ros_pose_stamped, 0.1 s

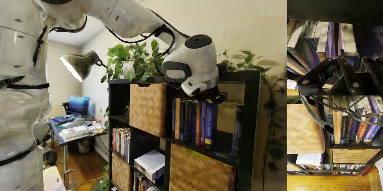R 636 -306 577, 78 6 -62, 7 -100 0, 25. Camera 16 -450 653, 72 69 -7, 69 -73 2
pose: {position: {x: 0.6358, y: -0.3056, z: 0.5774}, orientation: {x: -0.899, y: -0.031, z: -0.436, w: 0.016}}
gripper: {position: 0.0255}

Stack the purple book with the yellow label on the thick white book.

pose: {position: {x: 0.6054, y: -0.3071, z: 0.5864}, orientation: {x: -0.899, y: -0.031, z: -0.436, w: 0.016}}
gripper: {position: 0.0000}
